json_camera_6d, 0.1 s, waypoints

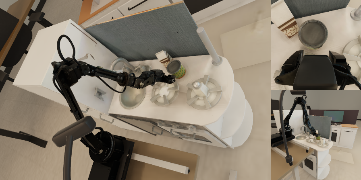R 131 -53 803, 74 -18 64, 67 25 -70, 53. Camera 700, -58 -39 -72
{"arm": {"position": [0.131, -0.053, 0.803], "rotation": [0.033, -0.952, -0.303, 0.666, 0.247, -0.703], "gripper": 0.053}}

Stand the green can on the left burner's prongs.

{"arm": {"position": [0.128, -0.052, 0.807], "rotation": [0.034, -0.954, -0.299, 0.672, 0.243, -0.699], "gripper": 0.054}}
